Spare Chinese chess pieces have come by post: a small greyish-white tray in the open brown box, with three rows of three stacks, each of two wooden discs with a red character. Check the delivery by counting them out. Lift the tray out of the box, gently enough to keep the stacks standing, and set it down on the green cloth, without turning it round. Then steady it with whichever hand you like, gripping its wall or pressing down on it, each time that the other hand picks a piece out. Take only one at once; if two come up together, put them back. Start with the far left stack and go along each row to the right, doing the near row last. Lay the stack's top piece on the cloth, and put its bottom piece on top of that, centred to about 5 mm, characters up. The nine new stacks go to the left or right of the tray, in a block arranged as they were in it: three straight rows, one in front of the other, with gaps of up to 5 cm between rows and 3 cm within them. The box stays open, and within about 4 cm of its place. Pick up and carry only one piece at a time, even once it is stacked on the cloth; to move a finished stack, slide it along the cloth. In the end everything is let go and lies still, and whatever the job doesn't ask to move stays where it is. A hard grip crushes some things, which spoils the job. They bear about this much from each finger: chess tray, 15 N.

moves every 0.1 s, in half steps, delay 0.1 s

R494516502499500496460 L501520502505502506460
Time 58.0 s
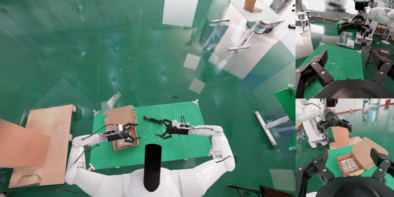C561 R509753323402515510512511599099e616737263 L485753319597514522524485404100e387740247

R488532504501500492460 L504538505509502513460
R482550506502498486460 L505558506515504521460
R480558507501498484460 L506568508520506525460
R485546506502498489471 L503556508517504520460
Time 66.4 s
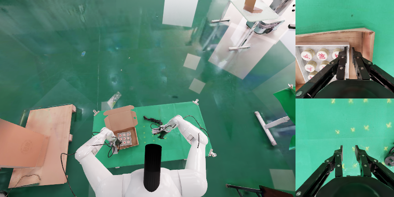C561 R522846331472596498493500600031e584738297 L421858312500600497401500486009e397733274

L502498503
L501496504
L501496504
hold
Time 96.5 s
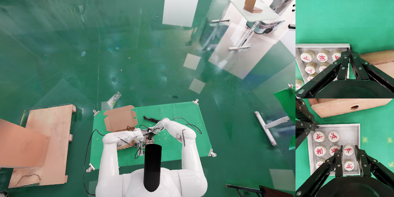C561 R493855331465593498494500600029e566738303 L479859308500600497400500493002e434737296

R500500500500500500491
R500500500500500500491
R500500500500500500493
hold
hold
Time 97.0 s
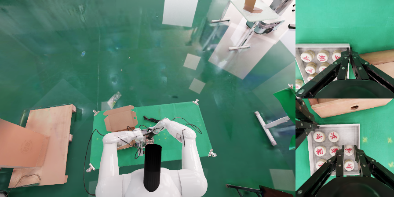C561 R493855331464593498494499600024e566738303 L479859308500600497400500493002e434737296

hold
R500492500500500500507
R500486500
R504474502
R508466501
R510476503
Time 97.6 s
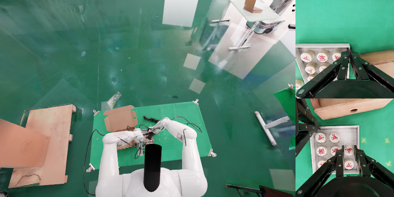C561 R493851331464593499495499600024e568736304 L479859308500600497400500493002e434737296

R506492501
hold
hold
hold
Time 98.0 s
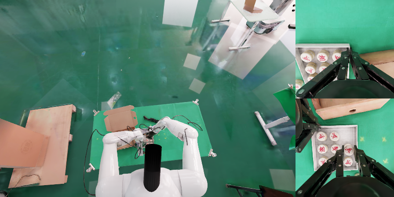C561 R493850331464593499495499600024e570734304 L479859308500600497400500493002e434737296

R518500504
R534500510
R560502518
R572502522
R553502516
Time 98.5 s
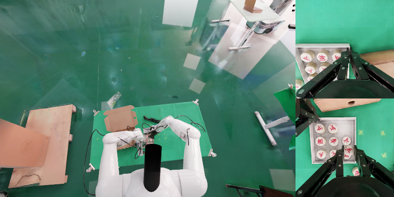C561 R500849334464593498493499600024e573734303 L479859308500600497400500493002e434737296

R551500515
R559498517
R578500523
R551500515
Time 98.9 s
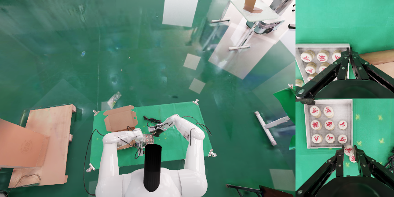C561 R512849337464593498493499600024e579733302 L479859308500600497400500493002e434737296

R545502514
R548502515
R552504514
R536514509
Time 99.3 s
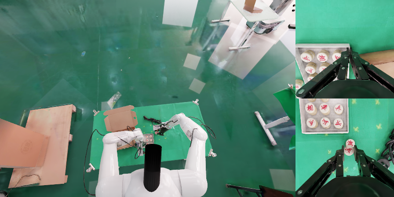C561 R523850340465594499494499600024e582732301 L479859308500600497400500493002e434737296

R522520506
R514520499
R500518497
R497520500
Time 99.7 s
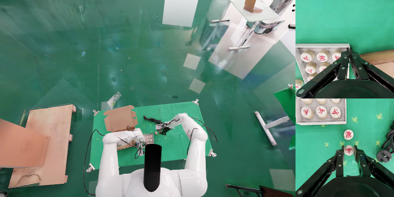C561 R527853342465594499494499600024e582733301 L479859308500600497400500493002e434737296

R496518498
R495516496
R496518498
R496518498
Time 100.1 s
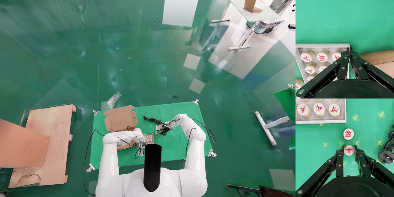C561 R527856342465594499494499600024e580735300 L479859308500600497400500493002e434737296

R495516496
R495510496
R498506497
hold
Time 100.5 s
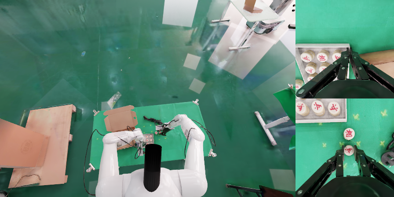C561 R527858342465594499494499600024e579736300 L479859308500600497400500493002e434737296

hold
hold
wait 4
R500500500500500500514
R500500500500500500507
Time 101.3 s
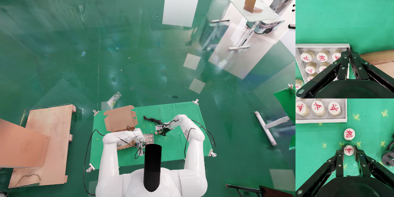C561 R527858341465593499494499600025e579736300 L479859308500600497400500493002e434737296

hold
hold
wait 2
R500492500
R500486500
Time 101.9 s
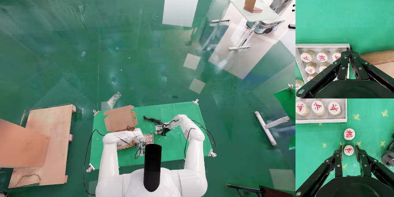C561 R526858341464593498495500600031e580736300 L479859308500600497400500493002e434737296

R504472502
R507460503
R488460497
R469464491
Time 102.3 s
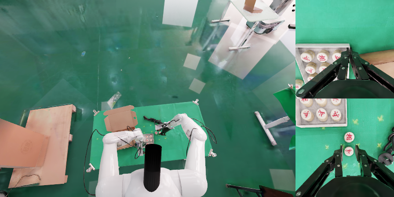C561 R525852341464593498495500600031e582734301 L479859308500600497400500493002e434737296

R448480483
R441492483
R447498484
R442498485
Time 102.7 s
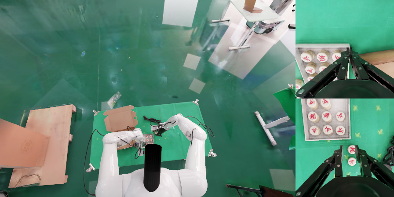C561 R513849337464593498495500600031e580733302 L479859308500600497400500493002e434737296

R438500483
R426498479
R452498485
R457500489
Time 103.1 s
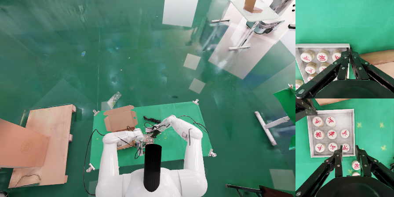C561 R501849333464593498495500600031e574734303 L479859308500600497400500493002e434737296

R460506489
R456504487
R470514489
R481522491
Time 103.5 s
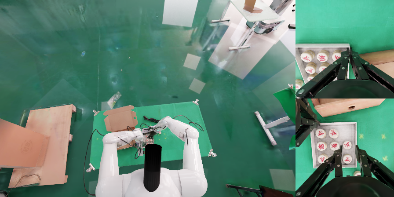C561 R495850332464593499495499600031e570735304 L479859308500600497400500493002e434737296

R490520493
R496518495
R500518500
R502518499
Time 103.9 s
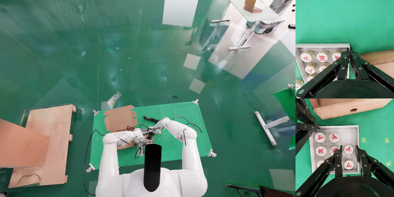C561 R492853331464593499495499600031e567737303 L479859308500600497400500493002e434737296

R502510499
R502510499
R502514499
R500516497
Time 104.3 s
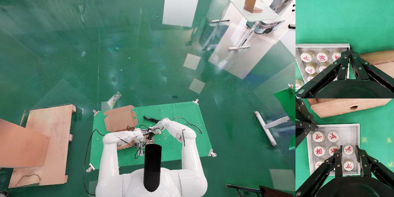C561 R493856331464593499495499600031e566738303 L479859308500600497400500493002e434737296

R500510497
hold
hold
hold
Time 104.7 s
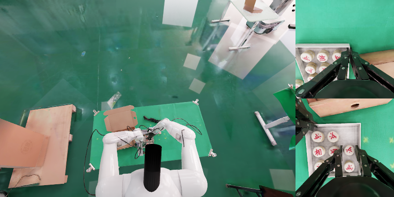C561 R493857331464593499495499600031e566739302 L479859308500600497400500493002e434737296

hold
R500500500500498500489
R500500500500498500489
R500500500498500501493
hold
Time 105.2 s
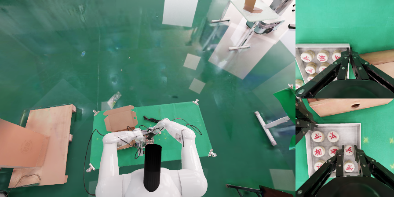C561 R492857331464593498494500600024e565739302 L479859308500600497400500493002e434737296

hold
hold
R502492499
R500486500
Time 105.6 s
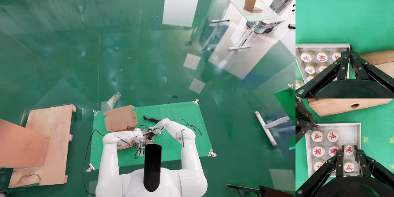C561 R492857330464593498494500600024e566738302 L479859308500600497400500493002e434737296

R502474503
R503464508
R513466511
R519472513
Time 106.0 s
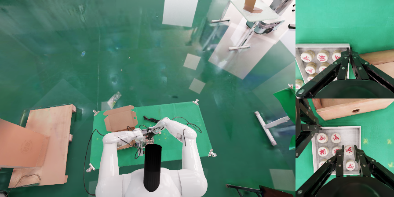C561 R492852330464593497494500600024e567737303 L479859308500600497400500493002e434737296

R514484509
R506492508
R502498503
R502498503
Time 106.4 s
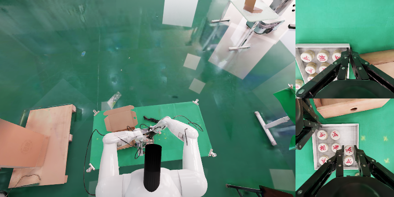C561 R494850331464593498494500600024e569735304 L479859308500600497400500493002e434737296

R501498504
R501498504
R501498504
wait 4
R518500504
R534500510
R557500518
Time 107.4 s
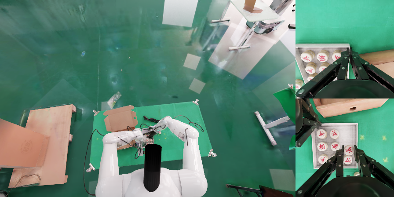C561 R497850332464593498493500600024e572734304 L479859308500600497400500493002e434737296

R570500521
R551500515
R551500515
R556500516
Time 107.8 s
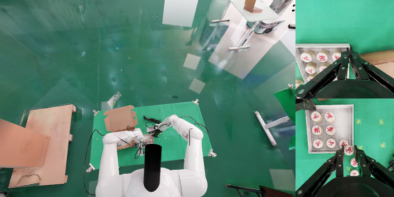C561 R507849335464593498493500600024e577733303 L479859308500600497400500493002e434737296

R575502522
R548500512
R540500511
R538502512
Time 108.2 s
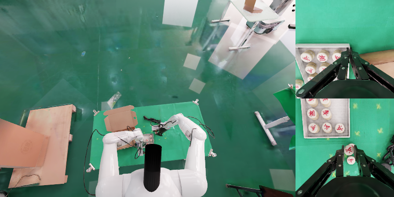C561 R518850339464593498493500600024e581732301 L479859308500600497400500493002e434737296

R539504514
R527508507
R521510505
R517510503
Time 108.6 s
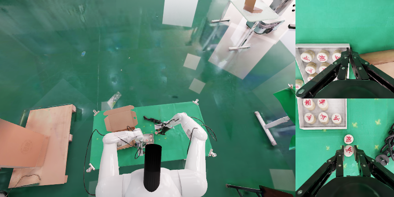C561 R525850342464593498493499600024e582732301 L479859308500600497400500493002e434737296

R509514496
R501516494
R498518494
R496514498
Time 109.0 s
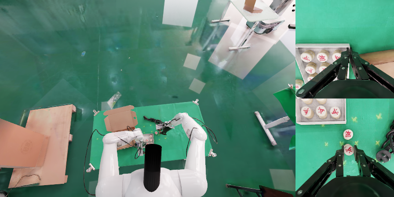C561 R527853342464593498494500600024e581733301 L479859308500600497400500493002e434737296

R495514496
R493516497
R495514496
R494508495
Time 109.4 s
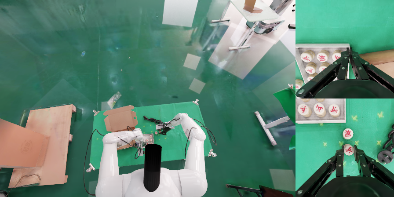C561 R527855342464593498494500600024e580734301 L479859308500600497400500493002e434737296

R495504496
R498502497
R498502497
R498502497
R496502498
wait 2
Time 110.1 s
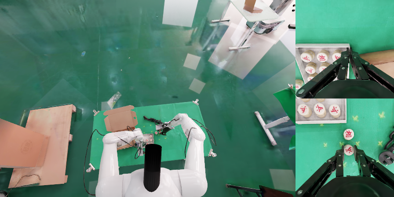C561 R526855342464593498494500600024e579735301 L479859308500600497400500493002e434737296

hold
hold
R500500500500500500507
R500500500500500500507
R500500500500500500505
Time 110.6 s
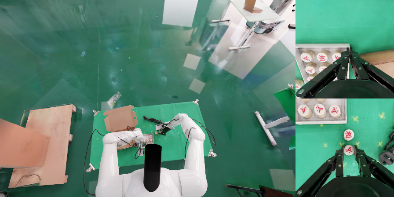C561 R526856342464593498494500600029e579735301 L479859308500600497400500493002e434737296

hold
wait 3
R500494500
R500486500
R499474498
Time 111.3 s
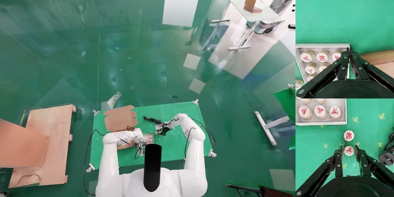C561 R526855341463593498494500600030e580734301 L479859308500600497400500493002e434737296

R499466498
R477472489501498494500
R459482480502498489500
R439490477503496488500
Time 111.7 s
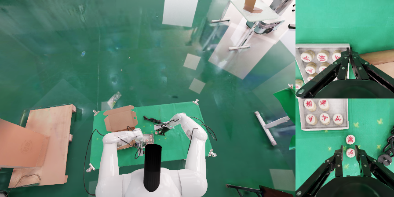C561 R521850338467594497495501600030e581732302 L479859308500600497400500493002e434737296

R433494479503496490500
R444496484503496493500
R452500485503496493500
R461502486501496492500
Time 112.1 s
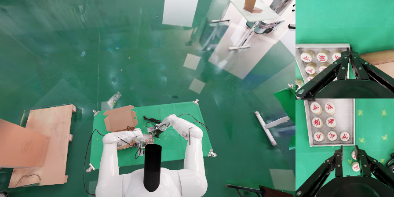C561 R510850334473596498495500600030e574731304 L479859308500600497400500493002e434737296

R466500487503496493500
R474506492
R484512494
R488512494
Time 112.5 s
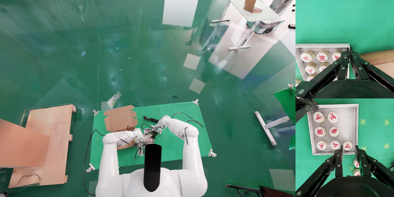C561 R504851332475597499494499600030e569732306 L479859308500600497400500493002e434737296

R496514495
R500516500
R503518500
R502512499
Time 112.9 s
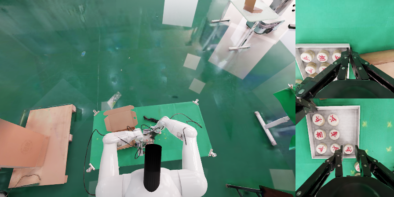C561 R503853332475597499494499600030e567733305 L479859308500600497400500493002e434737296

R502512499
R503514500
R503510500
R503504500
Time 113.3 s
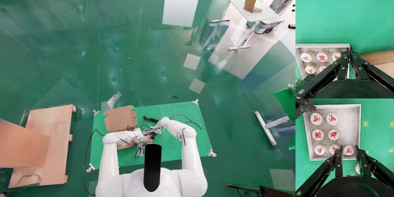C561 R503855332475597499494499600030e566734305 L479859308500600497400500493002e434737296

hold
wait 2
R503500500499500498491
R502500499499500498491
R502500499500500500493
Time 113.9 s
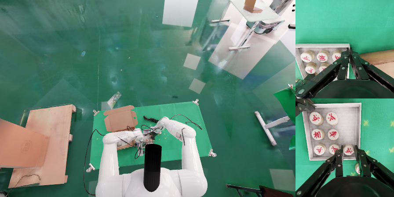C561 R503856332476597498494500600024e566734305 L479859308500600497400500493002e434737296

hold
R504500502
hold
R500492500500500500507
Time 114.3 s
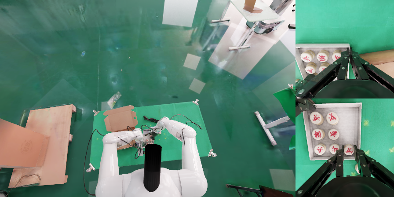C561 R503856332476597499494500600024e566734305 L479859308500600497400500493002e434737296

R500486500
R504472502
R508462504
R506474505
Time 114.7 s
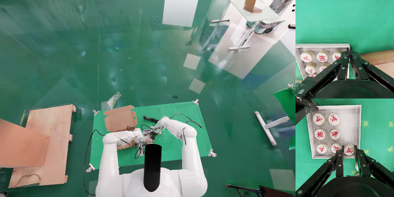C561 R503852331476597498494500600024e567733305 L479859308500600497400500493002e434737296

R504490505
hold
hold
R518498504
R534498510
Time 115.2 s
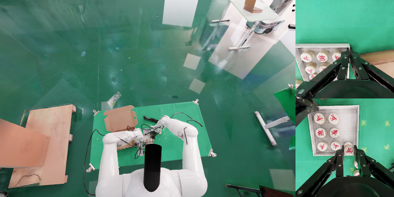C561 R504850332475597499493500600024e570731306 L479859308500600497400500493002e434737296

R557500518
R568500522
R553500519
R552500517
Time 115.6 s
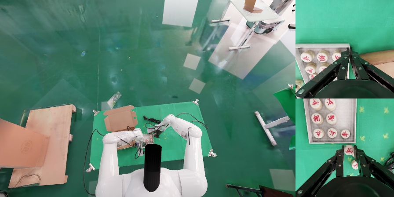C561 R514850335476597499493500600024e575730305 L479859308500600497400500493002e434737296

R558498519
R578500525
R549498517
R542500514
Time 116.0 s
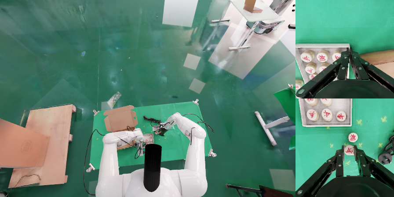C561 R527850339476597499494500600024e581729303 L479859308500600497400500493002e434737296

R545502514
R551506515
R536514509
R522522504
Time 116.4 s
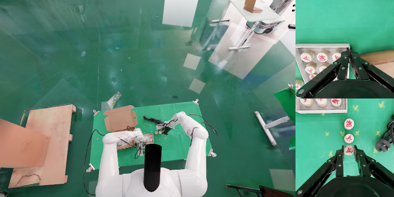C561 R535850342476597499493499600024e583729302 L479859308500600497400500493002e434737296

R514522499
R502520499
R494518499
R494518499
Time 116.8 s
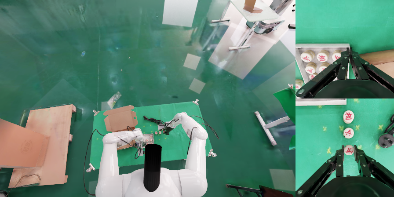C561 R537854342476597499494500600024e582731302 L479859308500600497400500493002e434737296

R494516499
R496516498
R496518498
R496516498
